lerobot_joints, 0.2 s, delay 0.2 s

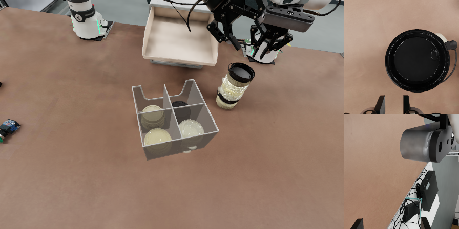R joints 39 31 18 -93 5 180 -105, 512 187 356, 40 74 -54, 27 47 84, 67. L joints -19 -17 -13 -142 -4 125 -14, 377 301 240, 1 0 -100, -24 -97 0, 24. Camera 932 5 567, -59 2 -81, -9 99 9
{"right_j1.pos": 39.4, "right_j2.pos": 30.6, "right_j3.pos": 17.9, "right_j4.pos": -92.6, "right_j5.pos": 4.9, "right_j6.pos": 179.8, "right_j7.pos": -105.3, "right_grip.pos": 76, "left_j1.pos": -19.0, "left_j2.pos": -17.2, "left_j3.pos": -13.1, "left_j4.pos": -141.7, "left_j5.pos": -3.6, "left_j6.pos": 125.3, "left_j7.pos": -14.1, "left_grip.pos": 27}

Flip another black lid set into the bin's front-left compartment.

{"right_j1.pos": 39.4, "right_j2.pos": 30.6, "right_j3.pos": 17.9, "right_j4.pos": -92.6, "right_j5.pos": 4.9, "right_j6.pos": 179.8, "right_j7.pos": -105.3, "right_grip.pos": 76, "left_j1.pos": -17.2, "left_j2.pos": -6.0, "left_j3.pos": -12.1, "left_j4.pos": -137.6, "left_j5.pos": -0.6, "left_j6.pos": 131.8, "left_j7.pos": -13.7, "left_grip.pos": 27}
